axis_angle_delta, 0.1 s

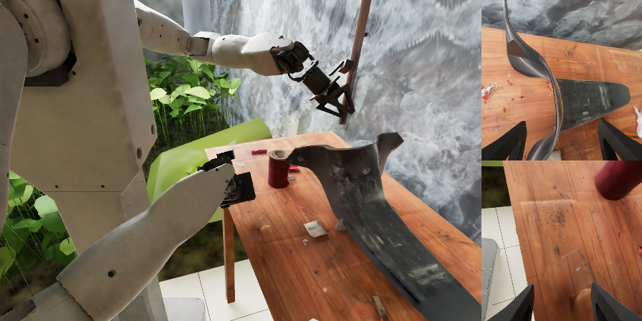R 362 9 113, 21 64 -74, 96 3 29, 45. L 655 144 302, 71 -31 -64, 9 -85 52, 59. Camera 362 -622 626, 0 84 -54, 100 0 0

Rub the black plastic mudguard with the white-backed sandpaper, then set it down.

right position: 0.0 2.8 0.4; rotation: -0.37 -0.21 0.91 9.3; gripper: 4.4
left position: 1.6 0.4 0.6; rotation: -0.73 -0.06 0.69 6.7; gripper: 6.0
